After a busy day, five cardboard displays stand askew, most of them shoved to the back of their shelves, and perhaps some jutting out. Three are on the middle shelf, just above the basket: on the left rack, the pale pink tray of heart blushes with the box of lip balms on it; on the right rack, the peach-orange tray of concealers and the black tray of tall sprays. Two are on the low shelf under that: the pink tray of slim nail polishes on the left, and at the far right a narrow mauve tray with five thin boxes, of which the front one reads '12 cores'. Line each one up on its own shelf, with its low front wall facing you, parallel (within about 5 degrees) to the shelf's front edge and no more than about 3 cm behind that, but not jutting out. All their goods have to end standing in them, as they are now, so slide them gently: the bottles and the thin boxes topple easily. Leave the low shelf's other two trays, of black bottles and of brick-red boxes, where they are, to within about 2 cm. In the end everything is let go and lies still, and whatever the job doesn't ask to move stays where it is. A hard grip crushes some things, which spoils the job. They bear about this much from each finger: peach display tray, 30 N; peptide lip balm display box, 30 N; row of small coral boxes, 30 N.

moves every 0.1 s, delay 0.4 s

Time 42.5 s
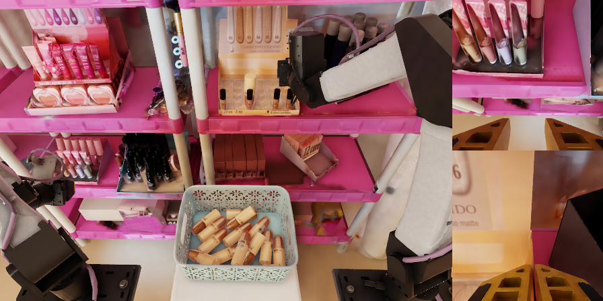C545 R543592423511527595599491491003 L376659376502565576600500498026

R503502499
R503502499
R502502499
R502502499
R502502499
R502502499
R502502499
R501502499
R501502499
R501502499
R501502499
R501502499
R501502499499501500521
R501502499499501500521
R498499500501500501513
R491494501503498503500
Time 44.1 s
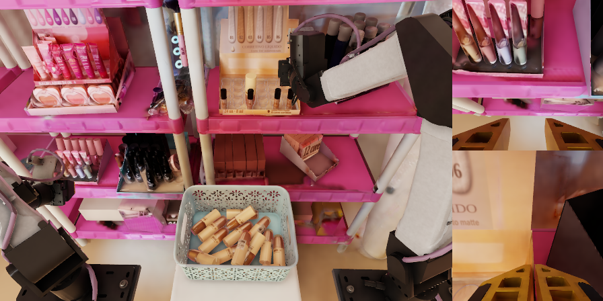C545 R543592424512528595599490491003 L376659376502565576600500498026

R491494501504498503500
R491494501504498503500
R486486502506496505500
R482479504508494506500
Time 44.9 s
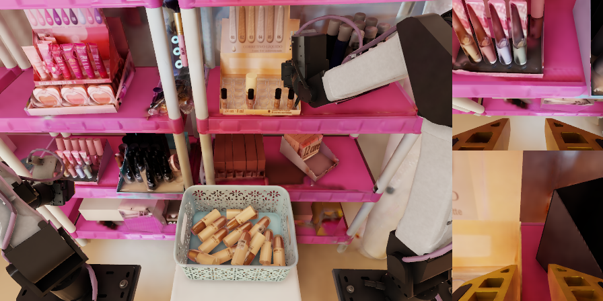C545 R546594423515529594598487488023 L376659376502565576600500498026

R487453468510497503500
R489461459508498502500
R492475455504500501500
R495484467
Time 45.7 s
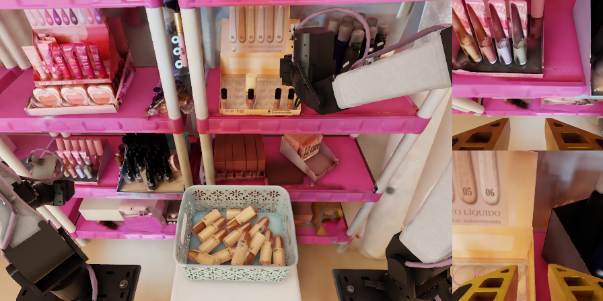C545 R541583409511522597599489491023 L376659376502565576600500498026

R507491468499498503500
R516496468497495504500
R522500463495493504500
R515498472496492504500
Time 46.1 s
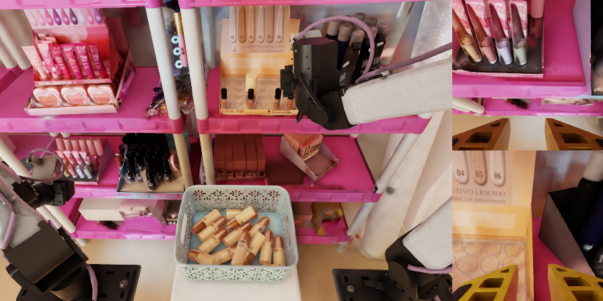C545 R541583399512524596599487491023 L376659376502565576600500498026

R519499482495489504500
R524503488493484504500
R529505488492482504500
R526502487492478503500
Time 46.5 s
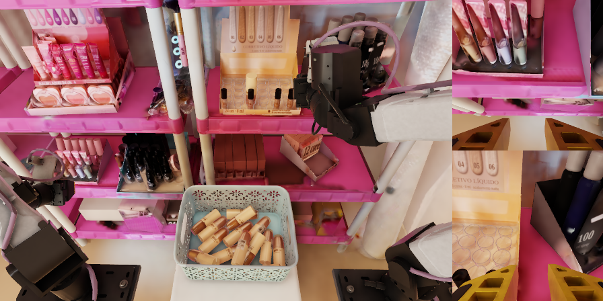C545 R548582387509526596599489493023 L376659376502565576600500498026

R520502487492474503500
R517505487492473502500
R515503486492472502500
R512497487494471502500
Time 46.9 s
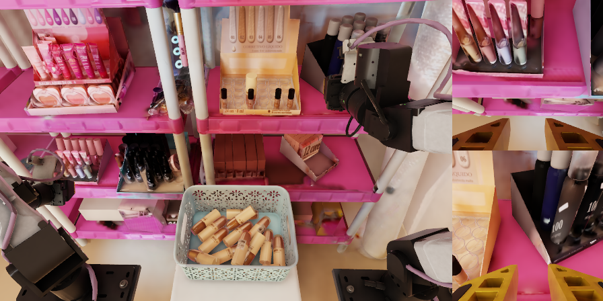C545 R562582385503532595600493499023 L376659376502565576600500498026

R511490489496472503500
R500489492498476502500
R495491492499477502500
R495492492499479502500
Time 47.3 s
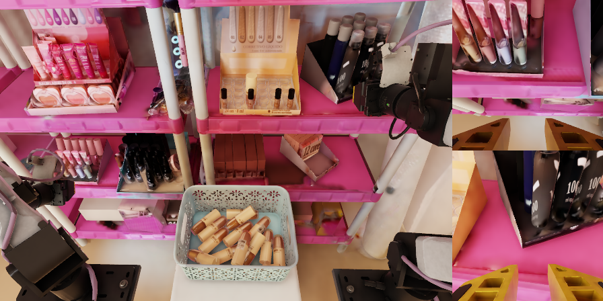C545 R577587381490542590599496513023 L376659376502565576600500498026

R500490493500482502500
R502489494501485501500
R498489494501486501500
R495489495502488502500
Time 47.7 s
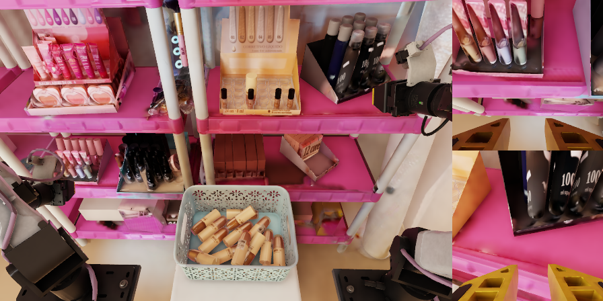C545 R582587380475546585596499528023 L376659376502565576600500498026

R496489495502489502500
R497489495502490502500
R499487496502491502500
R500487497502491502500
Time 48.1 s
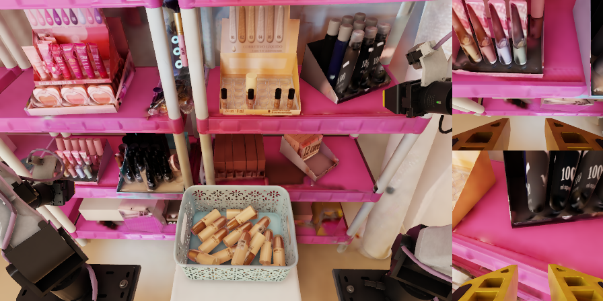C545 R586587379469548582594500535023 L376659376502565576600500498026

R497488497502492502500
R494489497502493502500
R491489497503494502500
R492487498503494502500
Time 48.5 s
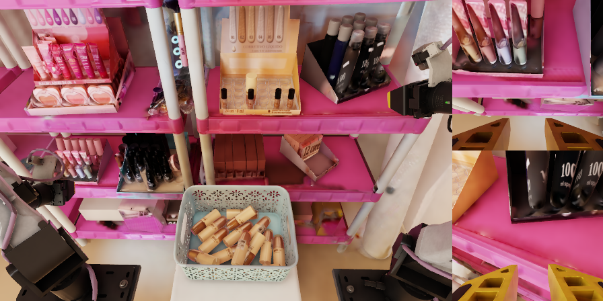C545 R588587378466549580592501539023 L376659376502565576600500498026

R493487499503495502500
R493487499503495502500
R494489500503496502500
R496493499502497502500
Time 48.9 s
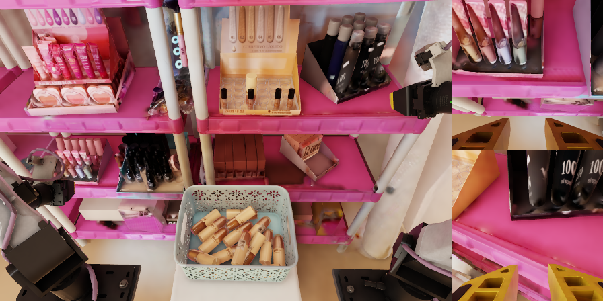C545 R588588378464550579591501541023 L376659376502565576600500498026

R497496499
R499497500
hold
hold
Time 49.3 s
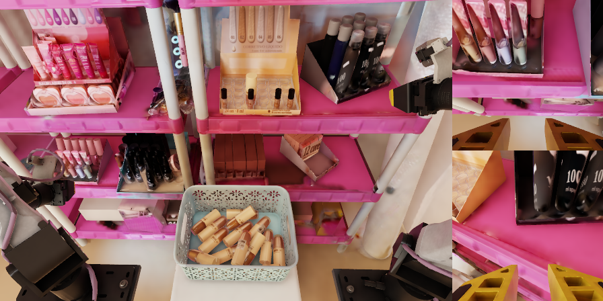C545 R587585378460548578590501545023 L376659376502565576600500498026

hold
hold
hold
R496503505500501499505
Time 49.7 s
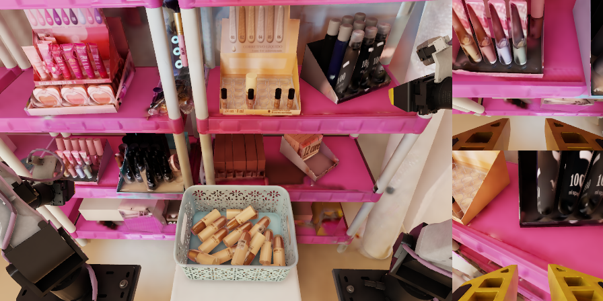C545 R586584377459547578589502545023 L376659376502565576600500498026

R491506510500501499505
R485512520
R478519527
R483521524498503501500
R486523527498504501500
R487521530500505500500
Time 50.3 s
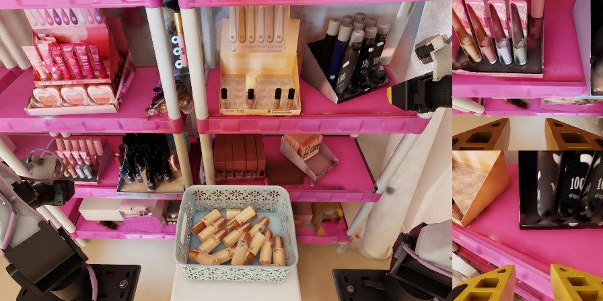C545 R584584380459546579589500547027 L376659376502565576600500498026

R486520528500505499500
R485522530500505500500
R488520531501506499500
R491518527501505500500
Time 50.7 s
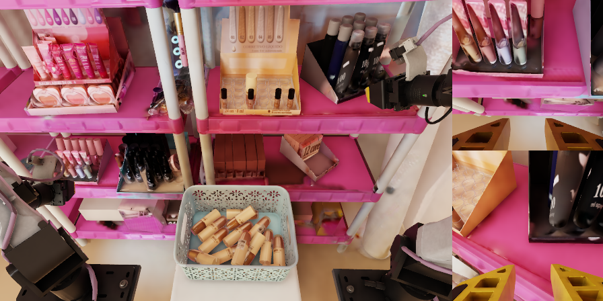C545 R577589387457547577588501548027 L376659376502565576600500498026

R493515525501505500500
R496510524502505499500
R495508524502504499500
R497504519502504499500
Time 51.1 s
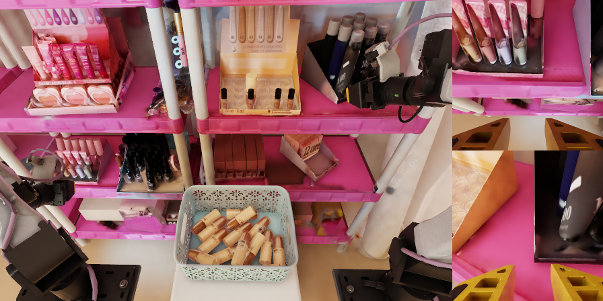C545 R571595394457548576587502548027 L376659376502565576600500498026

R498502517503504499500
R499502515503504499500
R498503516502503500500
R498504515502503500500
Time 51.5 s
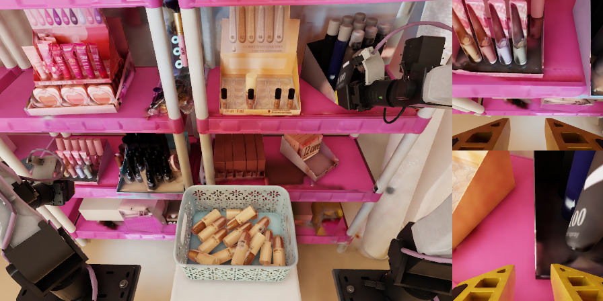C545 R568600400458549576588502547027 L376659376502565576600500498026

R498502513502503500500
R497502512502503499500
R497502513502502499500
R498503512502502500500
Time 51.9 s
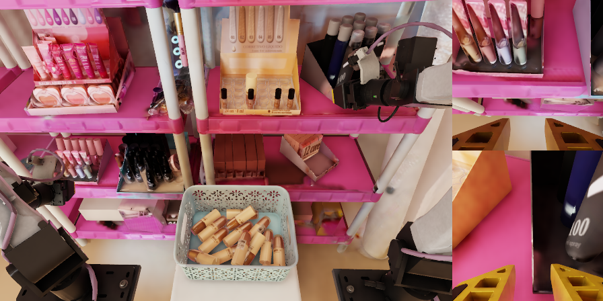C545 R567601403459549577588502547027 L376659376502565576600500498026

R499503510501503500500
R499502507501503500500
R499500506501503500500
R500500506
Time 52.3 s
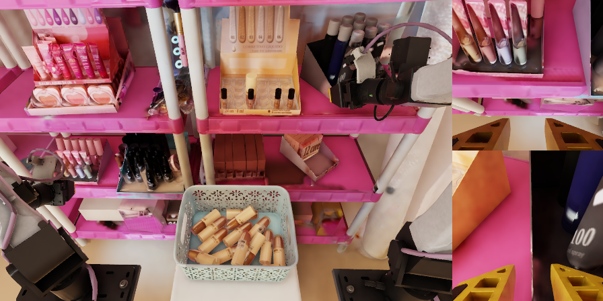C545 R566602405459548577588501547027 L376659376502565576600500498026

R500500506
R500500506
R500500505
R501500503
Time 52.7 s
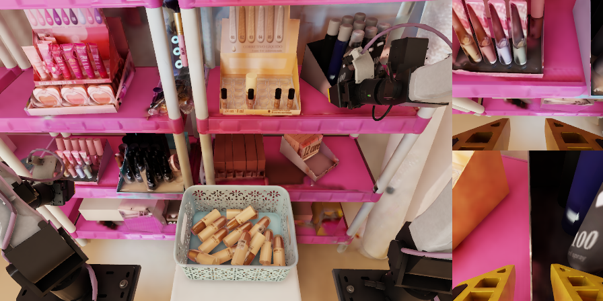C545 R566602405459549577589502546027 L376659376502565576600500498026

R501500502
hold
hold
hold
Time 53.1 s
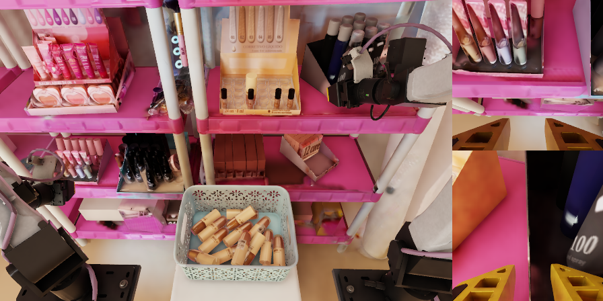C545 R566602407460548578590501545027 L376659376502565576600500498026

hold
R499500499500499500472
R499500499500499500472
R500500499500499500489
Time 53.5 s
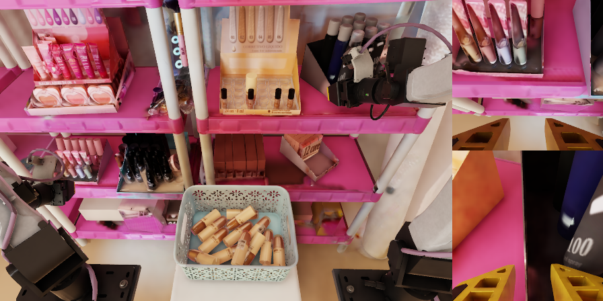C545 R567602407461548579590501544027 L376659376502565576600500498026

R504501501
R503501500
R503500500
R502501499500503499499
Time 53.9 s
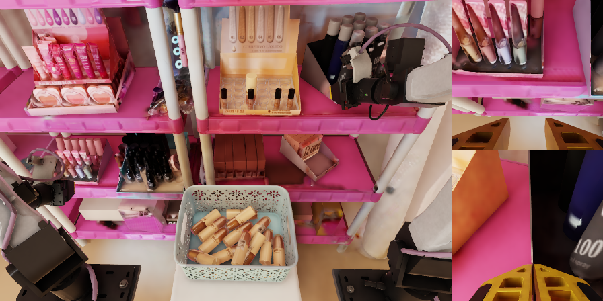C545 R565602407459548578589501545002 L376659376502565576600500498026

R501500497500505499499
R499501494500509499499
R500501491500514499499
R498500488500518500499
R499501486499520501499
R500501484499522501499
R501501483498523502499
R502501483498524502499
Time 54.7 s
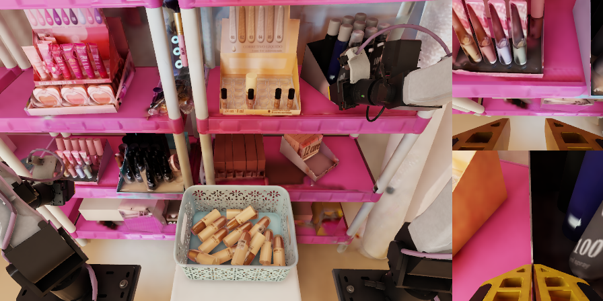C545 R564602406466547581592499539002 L376659376502565576600500498026

R503501483498525502499
R506501484499526502499
R508501483499526501499
R511501484499525501499
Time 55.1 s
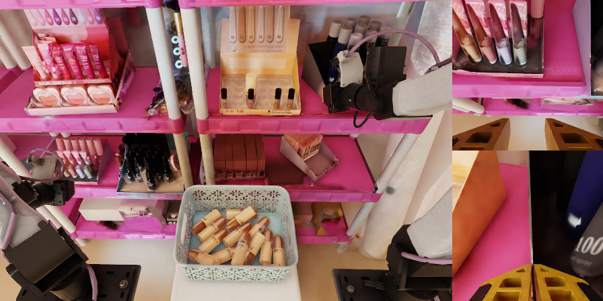C545 R561602403479547586597498524002 L376659376502565576600500498026

R513501485499523501499
R516501486499520501499
R518501487499518501498
R516501488499514501498
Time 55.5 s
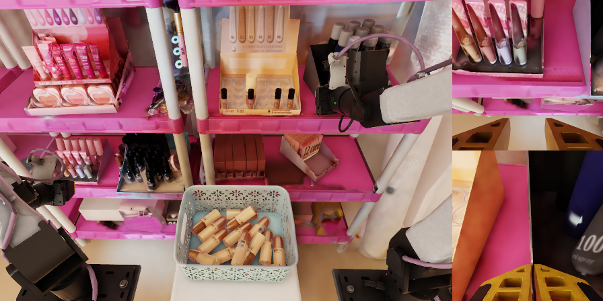C545 R557602401493547588600498509002 L376659376502565576600500498026

R513501490499510501498
R510501491499507500499
R511501491499507500498
R511501491499508500498
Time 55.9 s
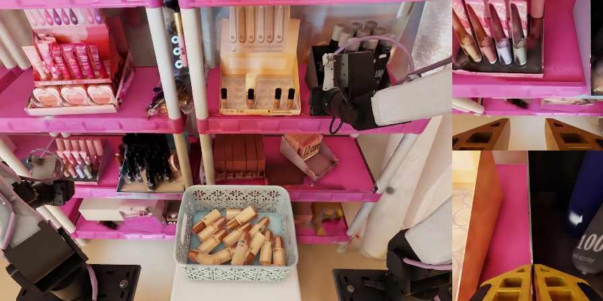C545 R556602400499547588600499502002 L376659376502565576600500498026

R512500491499508500499
R512501491499508500498
R512501491499508500498
R512501491499508500499
R512501492499507500498
R511501494499507500498
R508501497500505500498
R508501499500504500498
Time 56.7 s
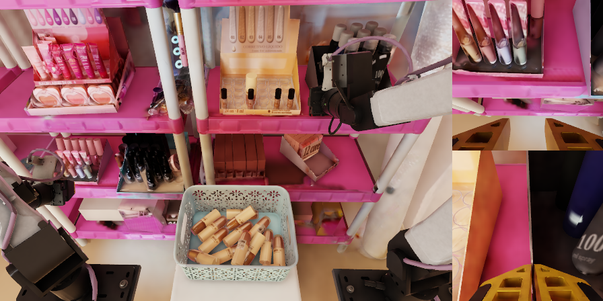C545 R556602399500547588600499501002 L376659376502565576600500498026

R507500500500504500498
R507500500500503500499
R507500500500503500499
R503500501500502501533
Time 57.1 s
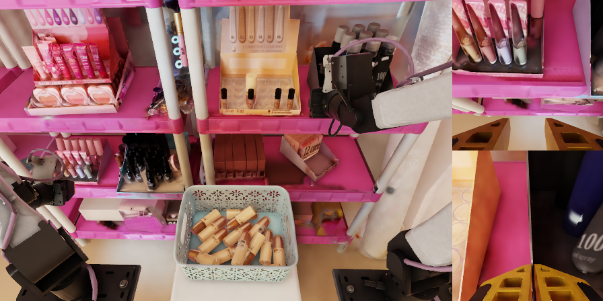C545 R556602397502548588600499499002 L376659376502565576600500498026

R499500501500500501533
R492499502501496501522
R478499504501487502500
R478493503501487501500
R478486502501487500500
R479475493501487499500
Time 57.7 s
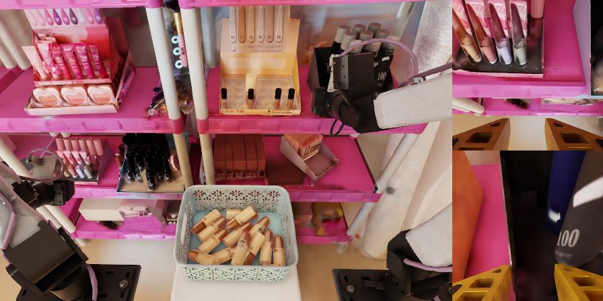C545 R560602397509548587599501489033 L376659376502565576600500498026

R479464486501487499500
R479468475501487499500
R478481468499485499500
R476498462496484498500
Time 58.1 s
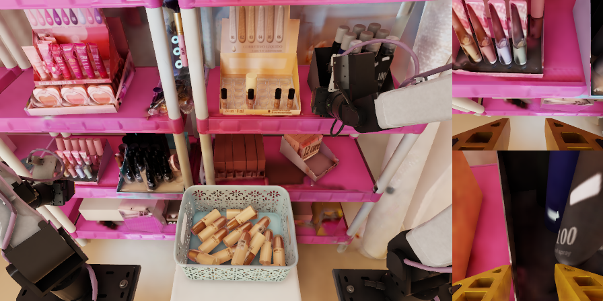C545 R560601395509549587599502489033 L376659376502565576600500498026

R478521461491481497500
R481533465490479497500
R483538468489477498500
R477528480492477499500
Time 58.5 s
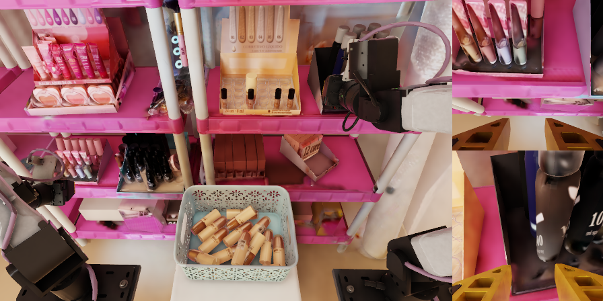C545 R563589386513543589599502485033 L376659376502565576600500498026

R479528490493474499500
R480531497494472499500
R484540497493470499500
R476529501496470500500
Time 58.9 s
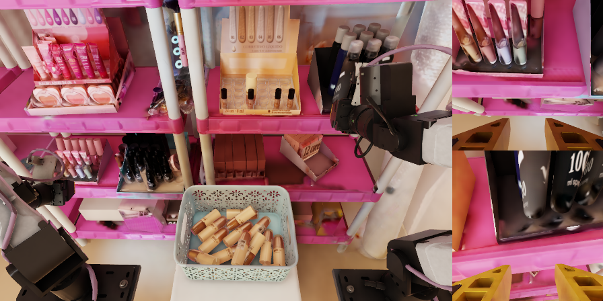C545 R566599374512551585599500486033 L376659376502565576600500498026

R473525505499467501500
R473523509501466502500
R478531509500465502500
R473519509502467502500
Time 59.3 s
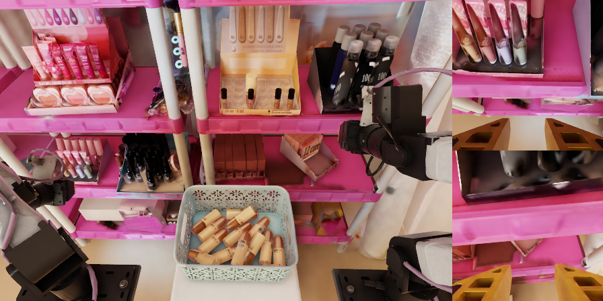C545 R572612369509560579600498490033 L376659376502565576600500498026

R472516510504466502500
R473516512506465502500
R479527510504465502500
R475518507505467502500
